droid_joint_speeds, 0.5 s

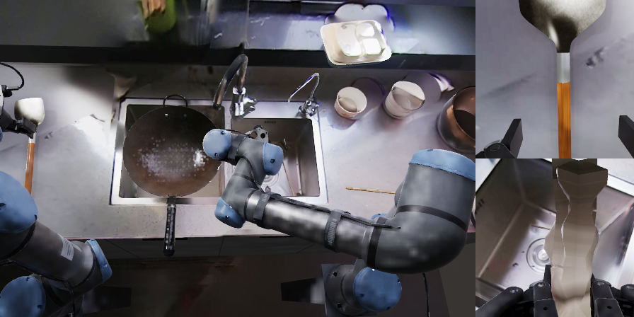R joints -27 -103 -108 -82 68 130, 402 -174 322, 17 -49 -85, -90 -43 7, 29. L joints -58 -100 -115 -55 90 26, 490 602 313, 1 0 -100, 9 -100 0, 88. Camera 0 0 1396, 36 -9 -93, -4 -100 8

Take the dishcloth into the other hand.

[0.69, -0.31, 0.33, -0.97, -0.90, -0.48, 1.00, 0.00, 0.00, 0.00, 0.00, 0.00, 0.00, 0.00]
